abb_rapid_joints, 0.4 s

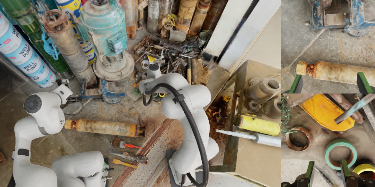R joints 23 25 -7 -122 6 146 -11, 554 -152 57, 0 0 -100, 42 -91 0, 43. L joints 5 -63 7 -160 2 127 11, 351 365 403, 48 0 -87, 0 -100 -1, 85. Camera -85 -25 1213, 48 -2 -88, -8 -100 -2
T_ROB_R: MoveAbsJ [23.2,25.0,-7.3,-121.7,5.7,146.4,-11.1], vmax, fine, tool0;
T_ROB_R: g_MoveTo 42.6;
T_ROB_L: MoveAbsJ [5.1,-62.5,6.7,-160.3,2.1,126.7,10.8], vmax, fine, tool0;
T_ROB_L: g_MoveTo 85.5;

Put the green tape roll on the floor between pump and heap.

T_ROB_R: MoveAbsJ [23.3,25.8,-7.2,-121.8,5.8,147.3,-11.0], vmax, fine, tool0;
T_ROB_R: g_MoveTo 42.2;
